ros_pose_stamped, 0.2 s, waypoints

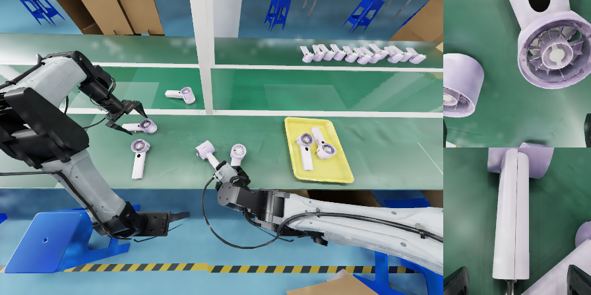R 175 -12 60, 65 37 -66, 64 -73 22, 67. L 386 380 98, -12 -30 -95, 90 -43 2, 97. Camera 52 12 550, 44 -1 -90, 0 -100 2
right_pose: {position: {x: 0.1749, y: -0.0118, z: 0.0597}, orientation: {x: -0.836, y: -0.361, z: -0.411, w: 0.045}}
right_gripper: {position: 0.0669}
left_pose: {position: {x: 0.3856, y: 0.3798, z: 0.0984}, orientation: {x: 0.834, y: 0.527, z: -0.131, w: 0.097}}
left_gripper: {position: 0.0971}

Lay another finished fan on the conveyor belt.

right_pose: {position: {x: 0.1807, y: 0.0041, z: 0.0771}, orientation: {x: -0.826, y: -0.343, z: -0.442, w: 0.066}}
right_gripper: {position: 0.0666}
left_pose: {position: {x: 0.3624, y: 0.3797, z: 0.1136}, orientation: {x: 0.837, y: 0.525, z: -0.123, w: 0.094}}
left_gripper: {position: 0.0981}
